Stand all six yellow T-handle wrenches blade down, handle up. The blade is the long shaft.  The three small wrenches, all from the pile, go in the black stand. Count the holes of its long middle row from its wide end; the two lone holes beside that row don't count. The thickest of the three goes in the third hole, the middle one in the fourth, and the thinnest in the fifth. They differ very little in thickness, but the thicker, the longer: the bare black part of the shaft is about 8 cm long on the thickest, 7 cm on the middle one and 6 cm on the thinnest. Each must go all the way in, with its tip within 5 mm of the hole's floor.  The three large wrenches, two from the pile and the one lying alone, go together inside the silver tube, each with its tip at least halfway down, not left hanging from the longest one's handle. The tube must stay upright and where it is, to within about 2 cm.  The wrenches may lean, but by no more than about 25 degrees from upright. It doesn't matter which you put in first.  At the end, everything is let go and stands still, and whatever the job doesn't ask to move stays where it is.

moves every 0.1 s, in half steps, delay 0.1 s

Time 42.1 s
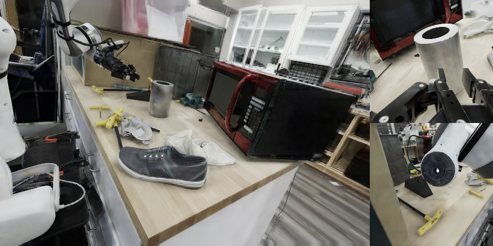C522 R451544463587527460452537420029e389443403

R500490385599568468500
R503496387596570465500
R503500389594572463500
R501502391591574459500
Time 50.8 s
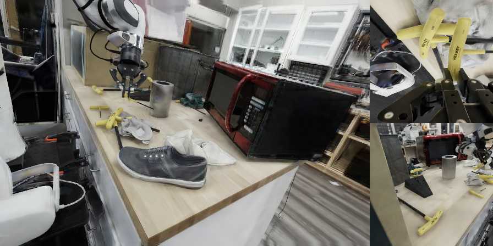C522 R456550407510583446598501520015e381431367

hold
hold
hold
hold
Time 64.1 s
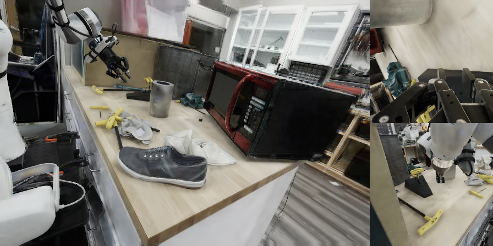C522 R434553479566574488429567520029e384436387

R461532318538590568500
R464536329545590564500
R468538355550590558500
R471540375554590553500
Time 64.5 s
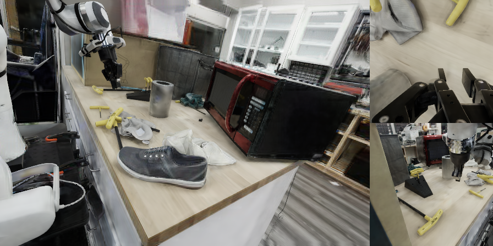C522 R429560454528594480433534566029e379432373

R476538410552580543500
R481536436547570536500
R486526459538552525500
R490518473529538518500
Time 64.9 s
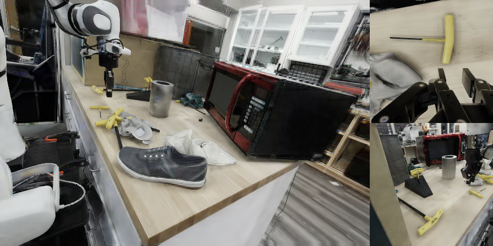C522 R426566443502600497462504592029e376431364

R494506485517522510500
R495500493513510504500
R494494499508502501500
R494494501506500501500
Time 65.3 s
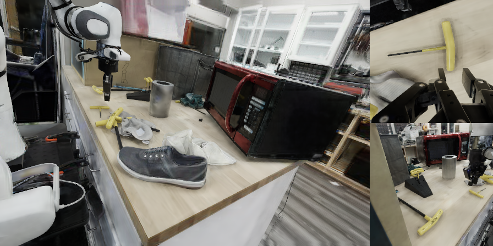C522 R426567441498600502471497596029e375431361

R494494499506500501500
R496496499
R496496499
R498496498
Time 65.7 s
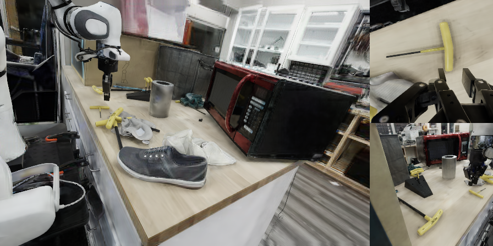C522 R426567442497600504471495596029e375431360

hold
hold
hold
hold
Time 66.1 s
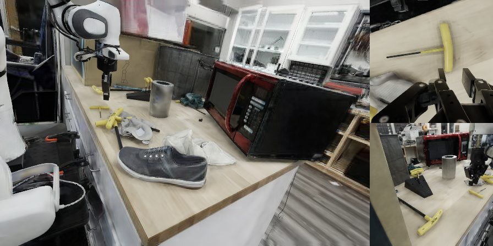C522 R425566441497600505471494595029e374431359

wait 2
R502514502500498500500
R500524502
R500540502
R499552504498496500500
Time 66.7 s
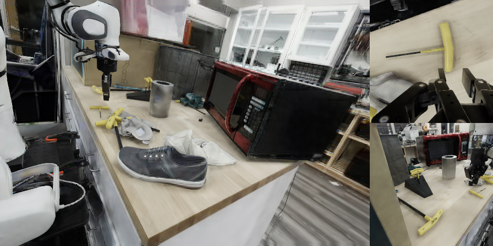C522 R426568441498600506470494595029e375431361

R499554506
R499552508
R497542508
R497534508
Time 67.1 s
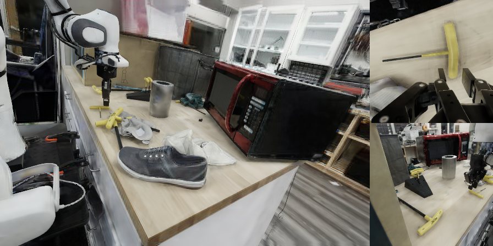C522 R426574441498600505469494595029e378431365

R497524508
R497518508
R497512508
R497510508
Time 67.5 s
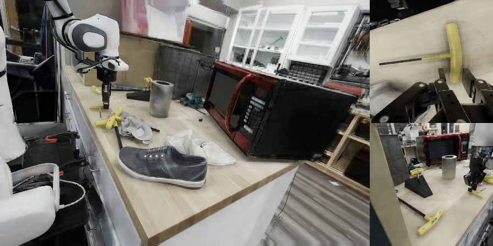C522 R426577441498600505469495595029e380431368

R497508508
R497508508
R497508508
R497508508
R497506508500500502472
R499504506500500502472
